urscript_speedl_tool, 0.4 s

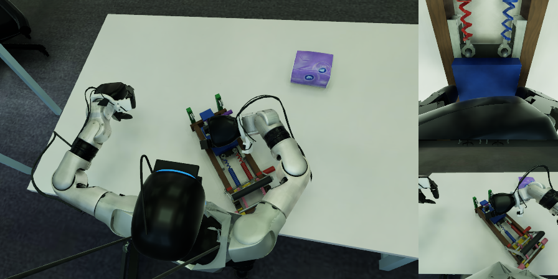R -84 836 431, -12 96 24, -90 0 -44, 73, tips -33 42 130, -35 126 124, -56 44 53. L -345 760 502, 28 96 -7, 23 0 97, 23, tips 23 67 122, 28 101 123, 53 40 49. Camera 902, -12 88 45, 99 14 0

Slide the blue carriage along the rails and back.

speedl(in_tool([0.020, -0.001, -0.007, 0.00, 0.00, 0.00]), a=5) # right
rq_move(178) # right
set_thumb([0.000, 0.000, 0.000]) # right
set_index([0.000, 0.000, 0.000]) # right
set_middle([0.000, 0.000, 0.000]) # right
speedl(in_tool([0.000, 0.000, 0.000, 0.00, 0.00, 0.00]), a=5) # left
rq_move(177) # left
set_thumb([0.000, 0.000, 0.000]) # left
set_index([0.000, 0.000, 0.000]) # left
set_middle([0.000, 0.000, 0.000]) # left
